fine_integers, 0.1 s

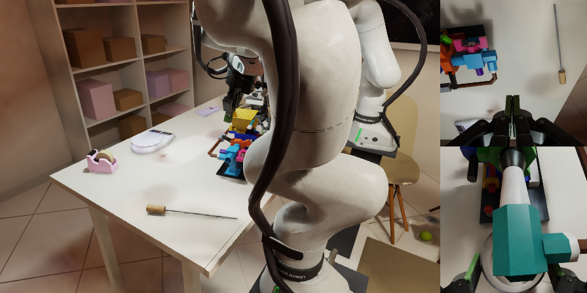R 437 -152 44, -15 69 -71, 98 21 0, 78. L 349 208 283, 18 11 -98, -17 98 7, 0. Camera -104 936 642, 49 -73 -48, -83 -55 -1
43686,-15224,4427,-15464,-19196,-6358,7785,34871,20800,28324,-2465,29336,1353,0

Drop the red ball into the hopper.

43930,-15390,4249,-15483,-19195,-6371,3737,34876,20798,28323,-2456,29333,1353,26
